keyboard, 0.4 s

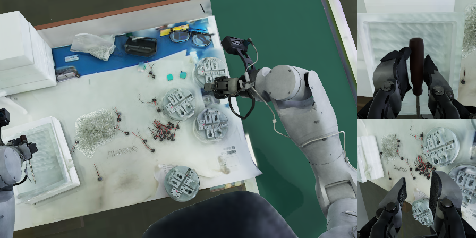R 88 945 298, -67 71 20, 74 65 16, 29. L -417 987 140, -12 93 34, 94 0 33, 14. Camera 1148, 0 98 22, 100 0 0

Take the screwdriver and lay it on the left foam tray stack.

L> a4 f10 w1 i1 q2 x14
